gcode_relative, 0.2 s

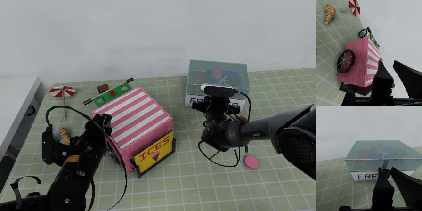R 497 -165 91, 93 -18 -32, -20 -98 -1, 29. L 309 157 209, 94 -8 -32, 27 -36 89, 32. Camera 17 9 606, 66 3 -75, 0 -100 -5

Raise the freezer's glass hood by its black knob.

T1 G91 G1 X-0.2 Y0.1 Z-0.7 A-0.2 B0.1 C-0.1 S21.0
T2 G91 G1 X0.0 Y0.0 Z0.0 A0.0 B0.0 C0.0 S32.2
